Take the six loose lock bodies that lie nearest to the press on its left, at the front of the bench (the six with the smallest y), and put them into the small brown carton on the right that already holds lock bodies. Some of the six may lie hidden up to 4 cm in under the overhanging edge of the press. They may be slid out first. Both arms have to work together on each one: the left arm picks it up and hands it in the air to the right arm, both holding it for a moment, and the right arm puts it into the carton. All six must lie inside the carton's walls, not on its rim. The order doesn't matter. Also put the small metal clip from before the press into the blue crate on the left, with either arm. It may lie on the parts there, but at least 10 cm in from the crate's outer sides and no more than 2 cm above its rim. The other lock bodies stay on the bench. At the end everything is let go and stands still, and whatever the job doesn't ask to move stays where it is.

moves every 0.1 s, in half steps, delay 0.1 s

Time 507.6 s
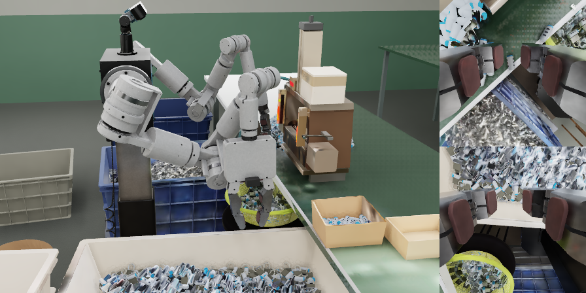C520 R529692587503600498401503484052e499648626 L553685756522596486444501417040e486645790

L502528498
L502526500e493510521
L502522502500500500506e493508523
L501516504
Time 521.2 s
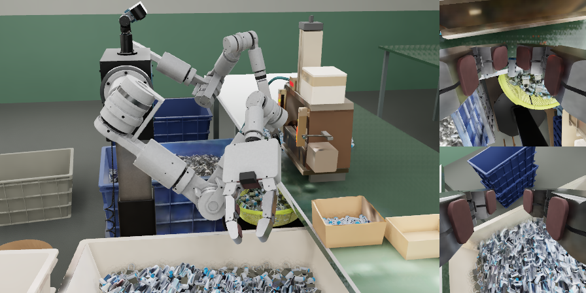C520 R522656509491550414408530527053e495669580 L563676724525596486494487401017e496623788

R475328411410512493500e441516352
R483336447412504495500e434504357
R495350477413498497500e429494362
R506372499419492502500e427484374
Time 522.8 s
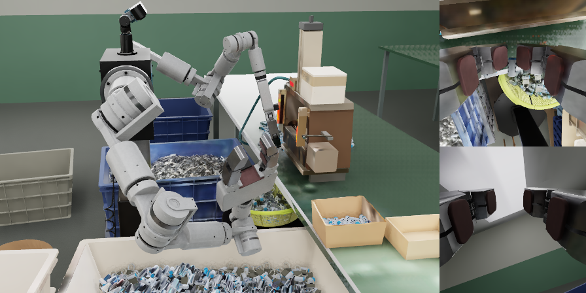C520 R524597500503426432412530463053e463663519 L563676724525596486494487401017e496623788

hold
hold
hold
hold
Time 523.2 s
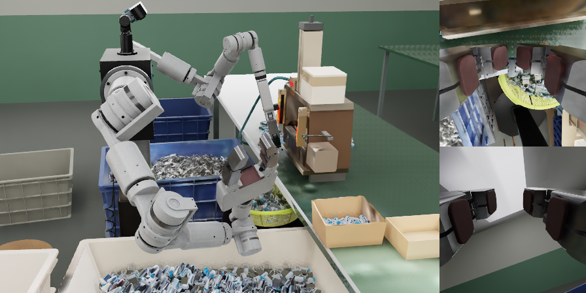C520 R524597500503426432412530463052e462662519 L563676724525596486494487401017e496623788

R496496497498500502500e493498495
R489484494493500503500e476492482
R481466489485502504500e456484469
R475446490477502505500e438472457
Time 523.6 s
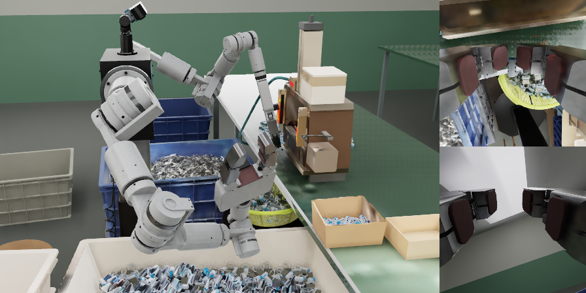C520 R522594499504424435412527462052e459661516 L563676724525596486494487401017e496623788

R472428498469500508500e423456444
R476410515460498510500e412438439
R482392538454498513500e409416434
R496386568447494517500e414396437
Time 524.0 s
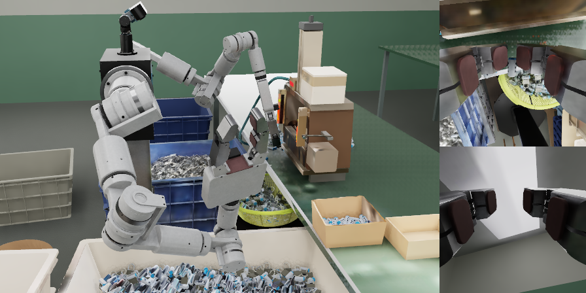C520 R518577501510410457411511456053e443650505 L563676724525596486494487401017e496623788

R513388607441488520500e424374440
R527396645434484521500e443358449
R546422687430480522500e466346459
R555458716430478524500e492340471
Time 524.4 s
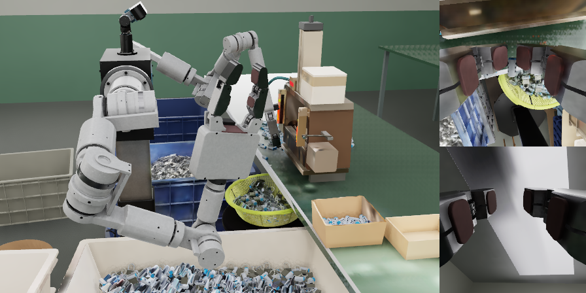C520 R522555528526403503417476450053e429624494 L563676724525596486494487401017e496623788

R553496732430474524500e512340486
R543534735434470525500e533348499
R539576748433468529500e557352510
R515600727440468524500e570376518
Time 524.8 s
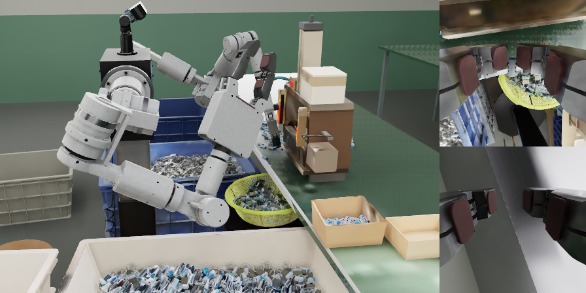C520 R533556577536424554434438457053e432593491 L563676724525596486494487401017e496623788

R496606693449468519500e575402525
R487604662457472516500e573424527
R477594628466476513500e565444526
R479570586476482509500e547464521
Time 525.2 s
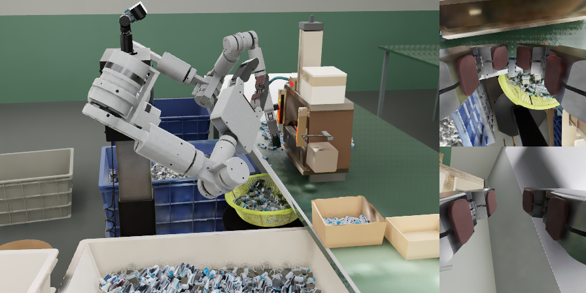C520 R532578615529454584452417471052e446573495 L563676724525596486494487401017e496623788

R487542551487490504500e531480513
R493514517e511492506
R497504504
hold
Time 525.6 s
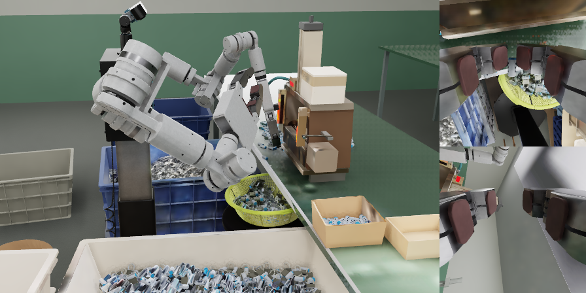C520 R529585625525462589457413475052e452568498 L563676724525596486494487401017e496623788

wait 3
R503506507498498502500e506496503
R509528522492496503500e521490509
R516560543481494503500e540486516
R523590564473490506500e559484525
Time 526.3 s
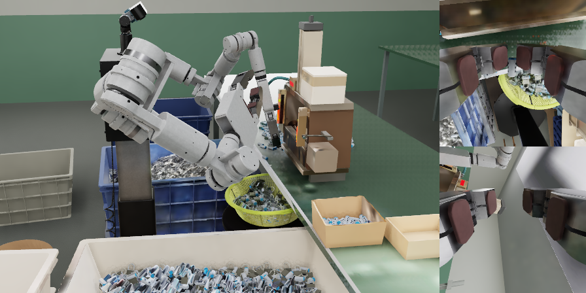C520 R530590629523467591458412479053e456567499 L563676724525596486494487401017e496623788

R527610577471486508500e580490532
R532628587469484508500e597500540
R532646600467484507500e610510550
R529650607469484506500e615524559
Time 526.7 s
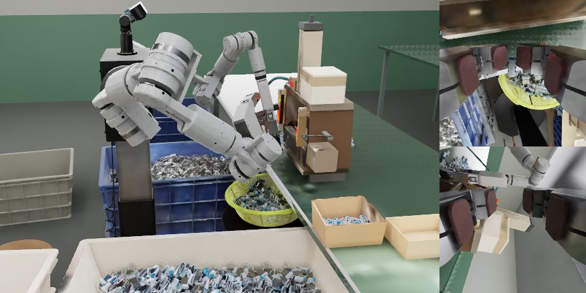C520 R537615646515490598464407496053e473567507 L563676724525596486494487401017e496623788

R527652617473484506500e620546566
R527644623479486505500e615566569
R522636628485490506500e607582572
R517624630489494506500e590592574
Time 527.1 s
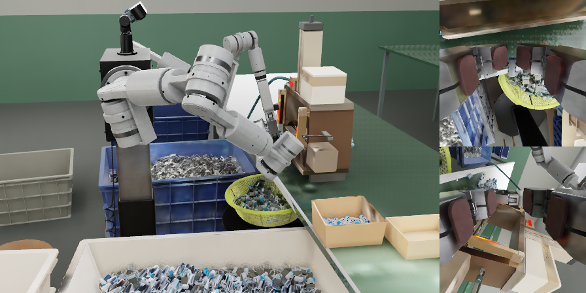C520 R544647670505510599467406511053e497577520 L563676724525596486494487401017e496623788

R515606630493496507500e574602571
R515588619497500508500e557600565
R515570607501502508500e542596559
R512556587503504508500e529584551
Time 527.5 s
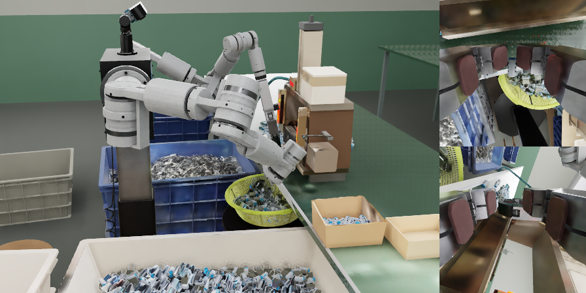C520 R548668696503515599471405515053e511596534 L563676724525596486494487401017e496623788

R507538564503504505500e517560537
R503522535e507536519
R500508512e501514506
hold
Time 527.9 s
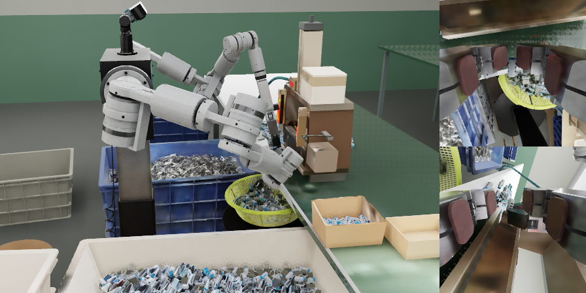C520 R550675707504513599474404514053e515608541 L563676724525596486494487401017e496623788

hold
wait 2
R506502539e514504530
R516502611e534518584
R512498625e533522594
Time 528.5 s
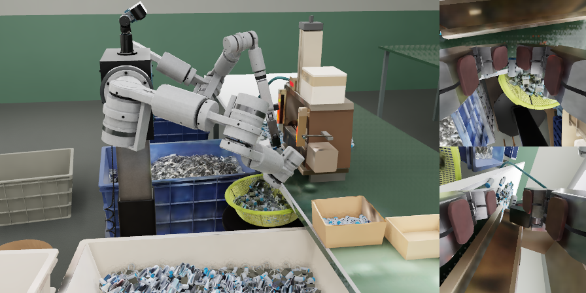C520 R553677713506514599474405515053e517609545 L563676724525596486494487401017e496623788

R501496565e515512547
R495498518
hold
hold
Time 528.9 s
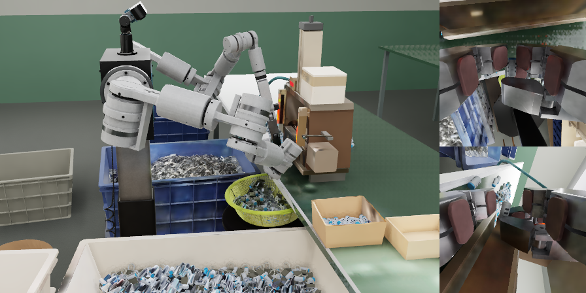C520 R552675726505513599474404514052e521612556 L563675725525596486495487401017e496623788

hold
R502500500
R504500501
R504500501
R506500501
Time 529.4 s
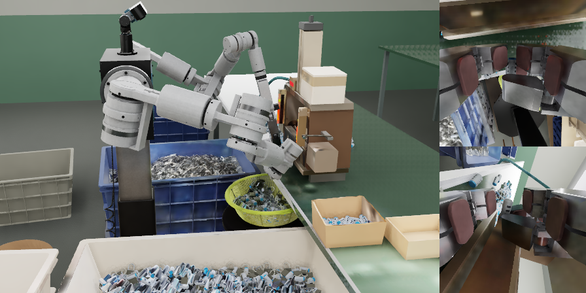C520 R554676726505513599474404514052e521612556 L563675725525596486495487401017e496623788

R506500501
R504500501
hold
R502500500500500502489
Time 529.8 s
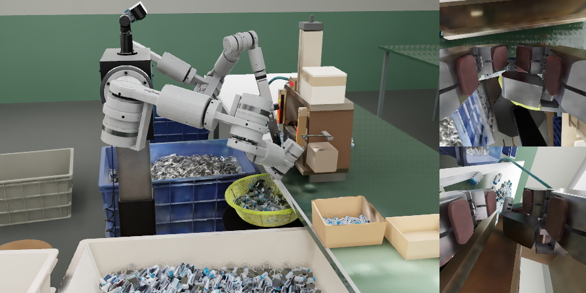C520 R554676726505513599474404514052e521612556 L563675725525596486495487401017e496623788

R502500500500500502489
R500500500500500500492
R500500500500500500491
R502500500500500500491
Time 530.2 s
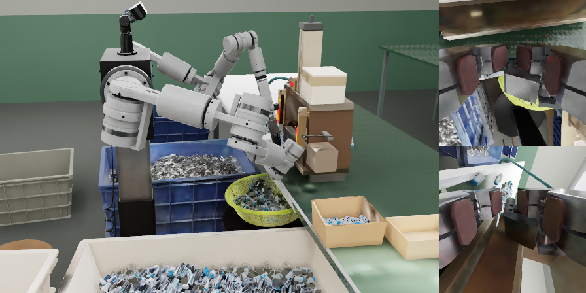C520 R554676726505514599475404515032e521612557 L563675724525596486495487401017e496623788

R502500502500500500493
R500500502500500500496
R500500500500500500494
R500500500
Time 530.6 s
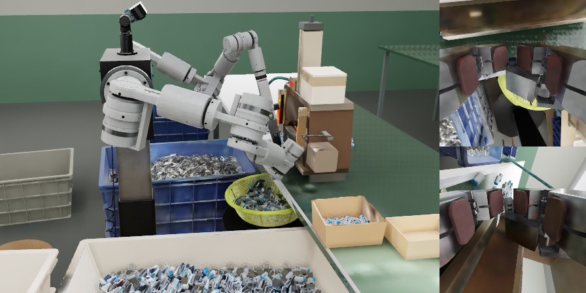C520 R554676726505514599475404515018e521612557 L563675724525596485495486401017e496623788

hold
hold
hold
hold
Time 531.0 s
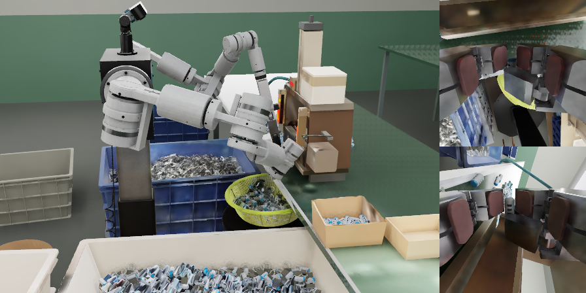C520 R554676727505514599475404514017e521612557 L563675724525596485494486401018e496623788

hold
hold
R500502500
R500504500
R502504500
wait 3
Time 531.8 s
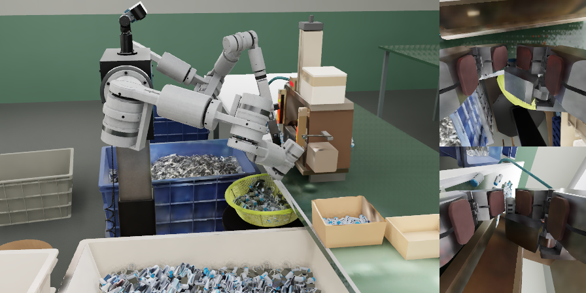C520 R554676726505513599475404514017e521612557 L563675724525596485494486401017e496623788

hold
L500500500500498500522
L500500500500498500522
L500498500500500500506
L502498500
L502490500
